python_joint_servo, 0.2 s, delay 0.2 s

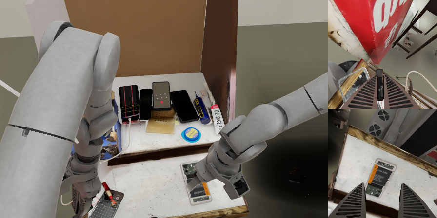R joints 33 -40 -142 -136 -43 11 43, 388 -73 96, 27 16 -95, -51 86 0, 83. L joints -36 -16 -174 -105 44 -22 20, 341 312 33, -22 26 -94, 77 64 0, 11. Camera -64 49 906, 69 -2 -73, -5 -100 -2
right.servo_j([0.576, -0.691, -2.484, -2.366, -0.751, 0.190, 0.753])
right.gripper.move(0.083)
left.servo_j([-0.623, -0.281, -3.044, -1.834, 0.775, -0.389, 0.355])
left.gripper.move(0.011)

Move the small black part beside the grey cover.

right.gripper.move(0.084)
left.servo_j([-0.609, -0.281, -3.059, -1.776, 0.602, -0.494, 0.356])
left.gripper.move(0.007)
